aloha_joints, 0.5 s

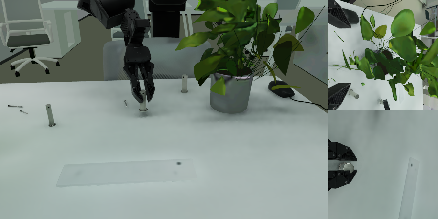R joints -38 -19 30 -78 -47 60 -19, 630 -138 58, 60 16 -78, 26 -97 0, 20. L joints 22 16 16 -161 47 79 19, 372 212 213, 80 -15 -58, -16 -99 2, 108. Camera 1388 -133 383, -90 7 -43, 8 100 0
[0.387, 0.287, 0.272, -2.802, 0.817, 1.375, 0.340, 1.00, -0.660, -0.333, 0.522, -1.362, -0.818, 1.043, -0.326, 0.18]

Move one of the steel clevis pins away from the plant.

[0.387, 0.287, 0.272, -2.802, 0.817, 1.375, 0.340, 1.00, -0.678, -0.315, 0.554, -1.285, -0.788, 0.993, -0.292, 0.43]
